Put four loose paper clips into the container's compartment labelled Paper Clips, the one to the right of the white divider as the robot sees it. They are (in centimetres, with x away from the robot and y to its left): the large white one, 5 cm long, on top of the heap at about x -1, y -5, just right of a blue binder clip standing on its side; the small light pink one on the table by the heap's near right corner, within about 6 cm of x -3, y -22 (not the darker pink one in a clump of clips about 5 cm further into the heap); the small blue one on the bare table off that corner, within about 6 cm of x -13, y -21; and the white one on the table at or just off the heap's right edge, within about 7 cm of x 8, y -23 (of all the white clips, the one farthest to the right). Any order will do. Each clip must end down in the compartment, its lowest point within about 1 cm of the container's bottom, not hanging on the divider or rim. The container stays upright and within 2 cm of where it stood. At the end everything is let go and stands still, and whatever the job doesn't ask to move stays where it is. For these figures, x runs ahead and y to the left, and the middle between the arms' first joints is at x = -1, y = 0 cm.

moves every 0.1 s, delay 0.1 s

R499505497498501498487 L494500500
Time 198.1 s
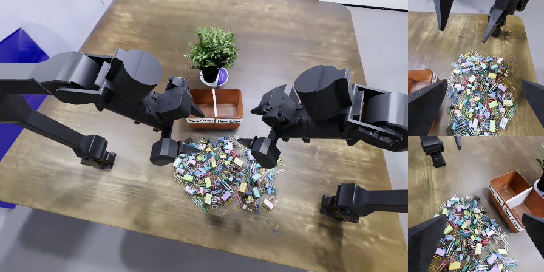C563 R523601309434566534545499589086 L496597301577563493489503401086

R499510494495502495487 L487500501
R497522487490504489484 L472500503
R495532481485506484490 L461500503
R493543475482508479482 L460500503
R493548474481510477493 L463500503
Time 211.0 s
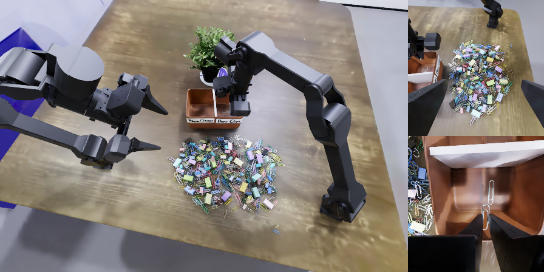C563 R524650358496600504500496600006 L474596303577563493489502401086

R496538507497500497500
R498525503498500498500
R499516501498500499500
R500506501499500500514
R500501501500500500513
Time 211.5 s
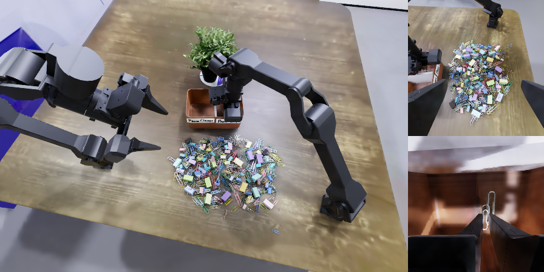C563 R524662359499600500500500600009 L474596303577563493489502401086

R500500500500500500509
hold
hold
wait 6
R500492500501500500500
R500484500502500501500
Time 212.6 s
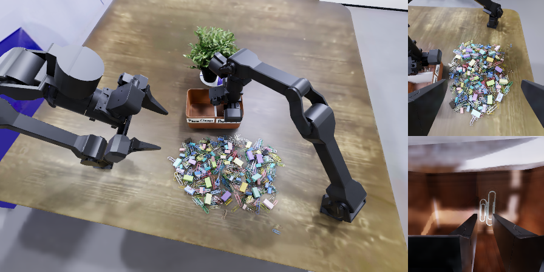C563 R524661359499600500500500600017 L474596303577563493489502401086

R502466495504500503500
R503453490504500504500
R506453478501501501500
R509461468498502499500
R513477452494504496500
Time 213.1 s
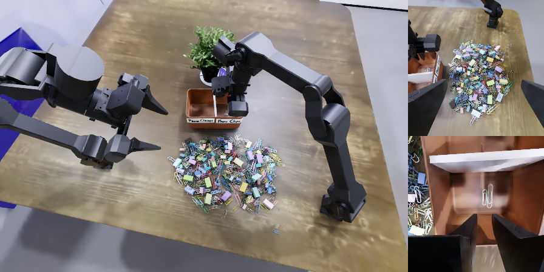C563 R525643354495600504501496600017 L474596303577563493489502401086

R517488443493506494500
R519502435494507495500
R519510433497508497500
R520514433499509499500
R520513433500510499500
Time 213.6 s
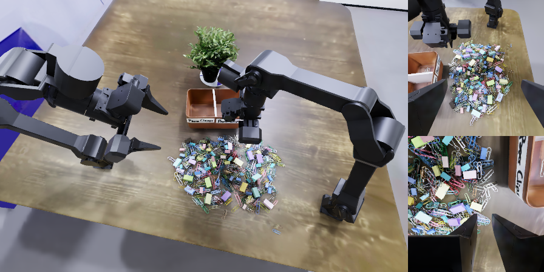C563 R534640324503600497512503599017 L474596303577563493489502401086

R519513433500510500500
R519513433500510500500
R519514433500510500500
R519513433500510500500
R520514434500509500500
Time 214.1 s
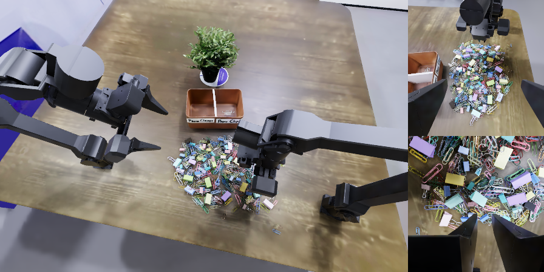C563 R544645290503600498529500596017 L474596303577563493489502401086

R520513434500509500500
R519516435500508500500
R518518436500507500500
R515523449500505500500
R511525462500504500500
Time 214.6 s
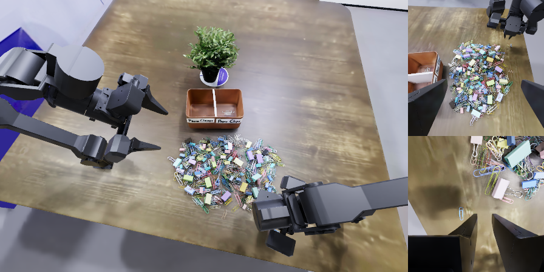C563 R553653259503600501541498591017 L474596303577563493489502401086

R506521480
R503517491
R501509498
R501503499
hold
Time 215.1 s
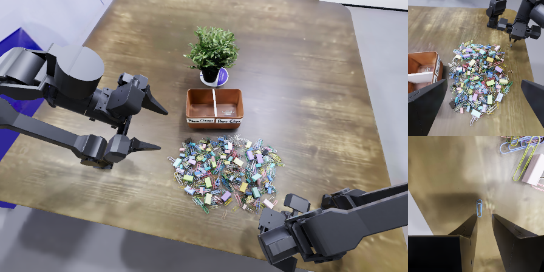C563 R556661251503600502543497590017 L474596303577563493489502401086

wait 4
R500506498
R499513496
R500517497500501500500
R500517498
R500513499
